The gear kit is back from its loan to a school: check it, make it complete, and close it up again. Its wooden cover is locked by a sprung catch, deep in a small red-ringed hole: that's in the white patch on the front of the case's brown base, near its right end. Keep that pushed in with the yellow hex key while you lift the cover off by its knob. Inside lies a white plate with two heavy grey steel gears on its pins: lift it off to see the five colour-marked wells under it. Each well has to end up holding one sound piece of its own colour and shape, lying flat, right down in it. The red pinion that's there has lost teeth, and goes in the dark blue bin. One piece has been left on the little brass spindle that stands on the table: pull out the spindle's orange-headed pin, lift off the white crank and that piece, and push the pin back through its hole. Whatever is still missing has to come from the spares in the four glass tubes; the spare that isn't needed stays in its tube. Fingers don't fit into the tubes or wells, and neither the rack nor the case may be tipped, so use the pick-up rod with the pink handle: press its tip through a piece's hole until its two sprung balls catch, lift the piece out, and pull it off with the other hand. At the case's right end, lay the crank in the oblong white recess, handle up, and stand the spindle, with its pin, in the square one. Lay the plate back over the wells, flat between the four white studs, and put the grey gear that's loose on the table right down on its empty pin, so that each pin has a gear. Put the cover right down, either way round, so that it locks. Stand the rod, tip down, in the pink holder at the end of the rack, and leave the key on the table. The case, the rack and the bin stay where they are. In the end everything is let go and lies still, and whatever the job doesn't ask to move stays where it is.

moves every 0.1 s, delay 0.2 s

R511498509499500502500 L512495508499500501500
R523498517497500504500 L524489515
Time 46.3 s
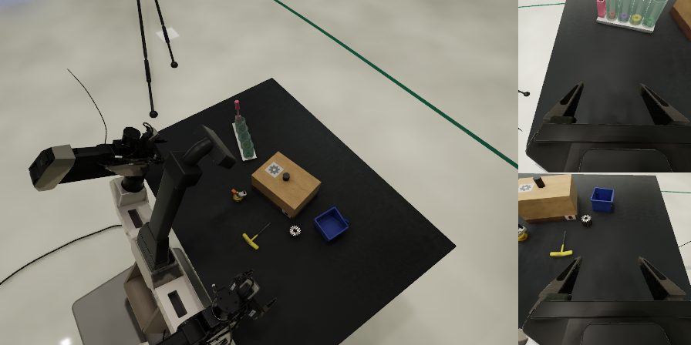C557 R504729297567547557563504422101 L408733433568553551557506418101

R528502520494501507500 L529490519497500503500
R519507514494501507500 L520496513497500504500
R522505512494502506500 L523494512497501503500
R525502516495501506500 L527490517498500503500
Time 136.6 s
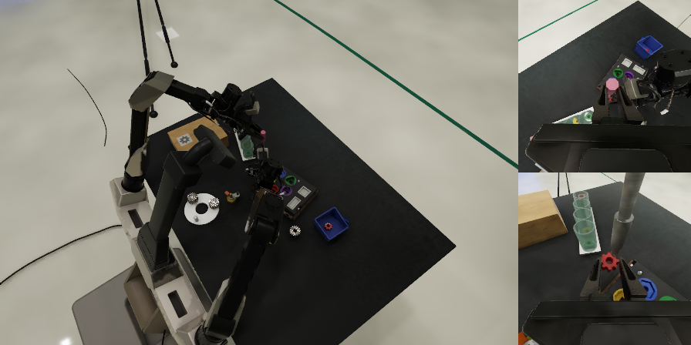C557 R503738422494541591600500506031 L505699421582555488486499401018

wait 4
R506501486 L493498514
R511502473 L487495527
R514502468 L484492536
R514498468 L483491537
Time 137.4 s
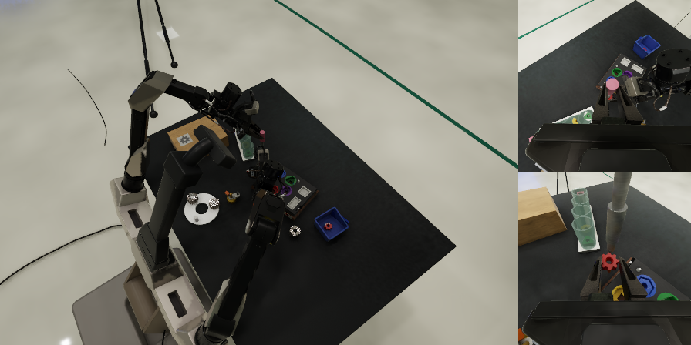C557 R504740419495542591600500506031 L504699422582556486485497401018

R513500467 L483491538
R512502468 L484493537502497500490
R512502467 L484495537502497500490
R512502466 L482498537
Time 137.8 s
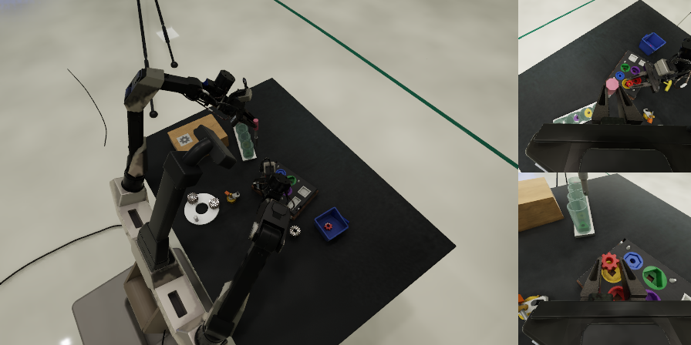C557 R510742406495542591600500506031 L498696435582556486485497401018

R512502468 L483500536
R507506482 L483505536502497500490
R501509494 L484509536
R498512499 L484513536
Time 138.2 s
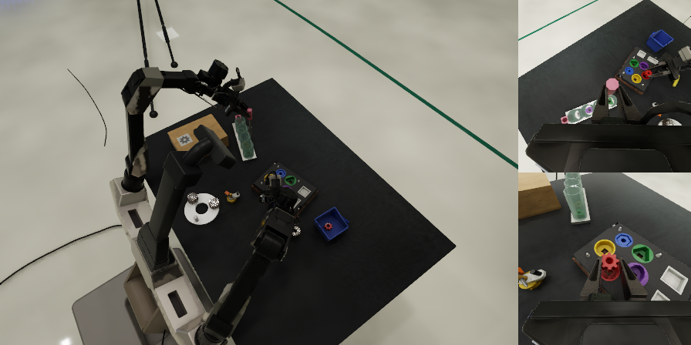C557 R514743394495542591600500505031 L492696447582555487486498401018

R496511499 L484514536
R498506499 L483517537
R498501500 L483517535500497502490
L490524522499497502490
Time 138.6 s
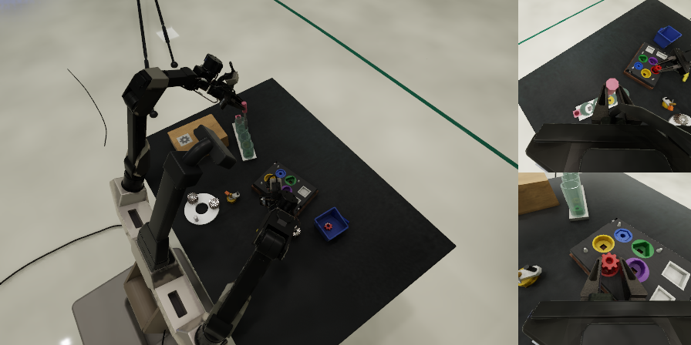C557 R514746394496541591600500505031 L486698459583554488486499401018

L496528509
L498528501
L499518500
L500514499
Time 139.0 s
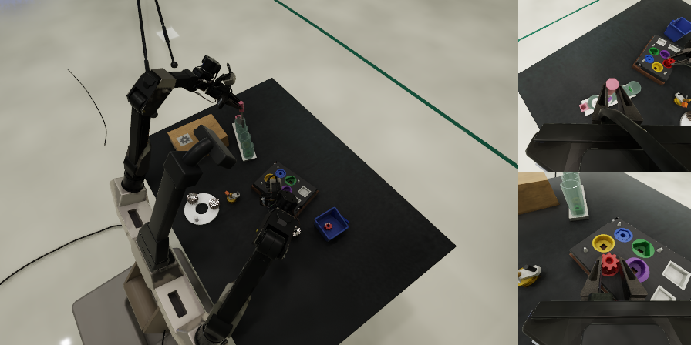C557 R514746394496541591600500505031 L483707467583555490488499401018

L500514500
L499515500
L499513500
L500511500
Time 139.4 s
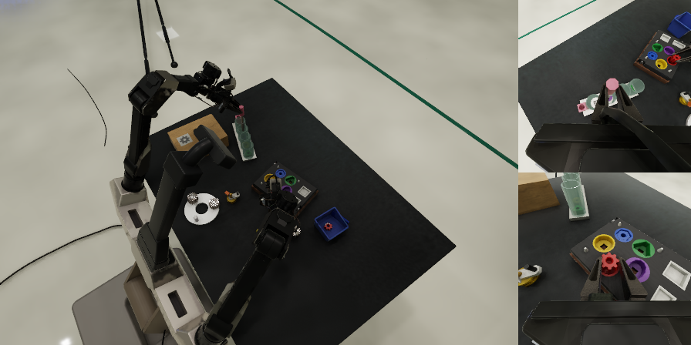C557 R514746394495541591600500505031 L483712467583555490488499401018

L500510500
L499510500
L499510500
L500507500
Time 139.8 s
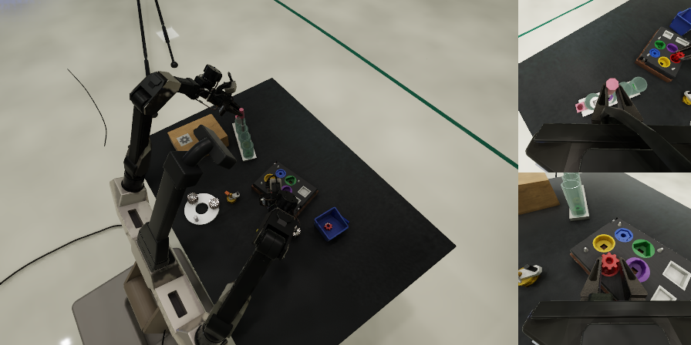C557 R514746394495541591600500505031 L483715467583555490488499401018

L500504499
L500502500
hold
hold
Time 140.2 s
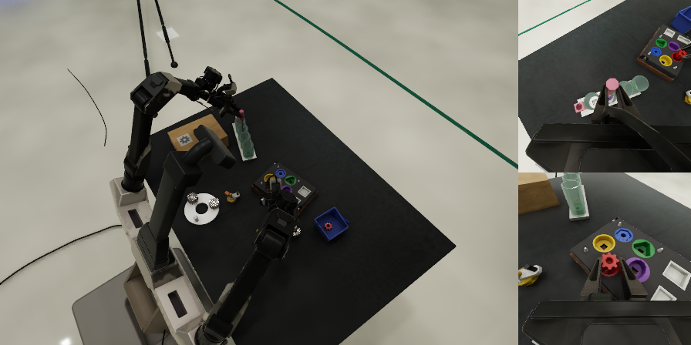C557 R514746394495541591600500505031 L483717467582556490488499401018

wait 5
R500503500 L499503500
R500506500 L498505499
R500509499 L498507499
R500510499 L499507499
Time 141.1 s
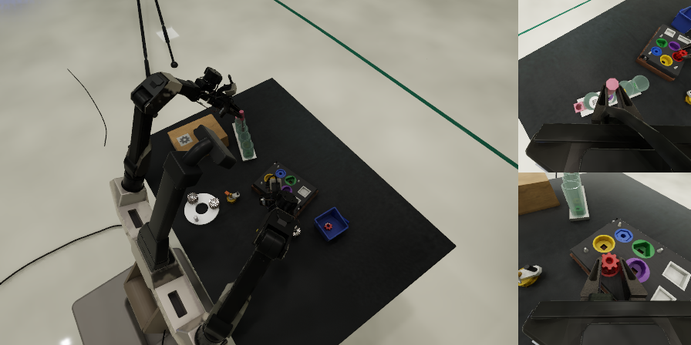C557 R514746394495541591600500505031 L483718467583555490488499401018

R501507500 L500508500
R501504501 L500509499
R501502501 L500510499
R501502501 L500509499
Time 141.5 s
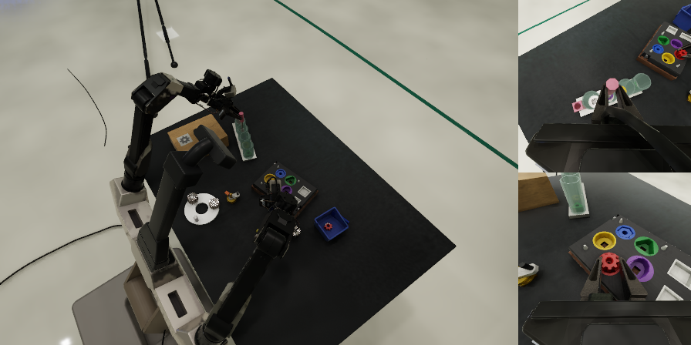C557 R514749394495541591600500505031 L482721467583555490488499401018

L500509499
L500510499
L500509499
L500510499
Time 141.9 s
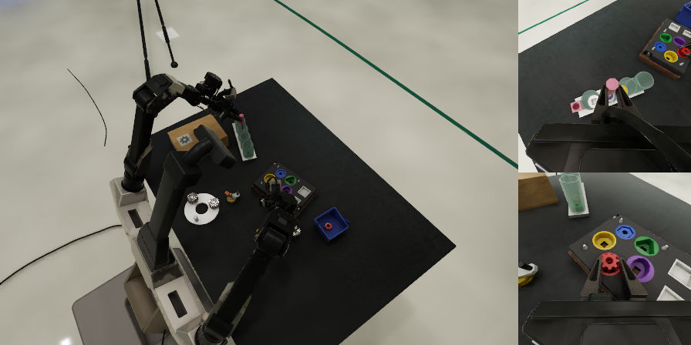C557 R514749394495541591600500505031 L482724467583555490488499401018

L500507499
L500504499
L499503499
L499503499
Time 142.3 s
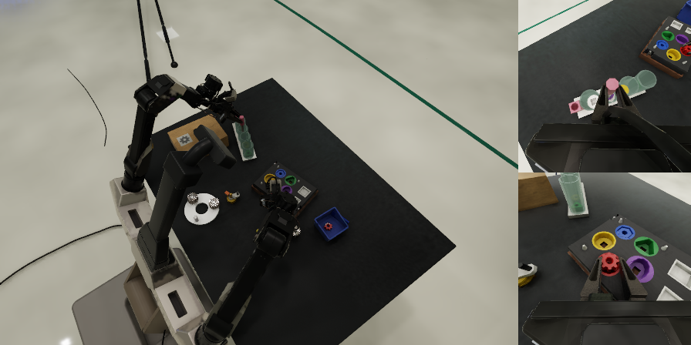C557 R514749394495541591600500505031 L482726467583555490488499401018

L499504499
L499503499
L500503500
L500503500
L500503500
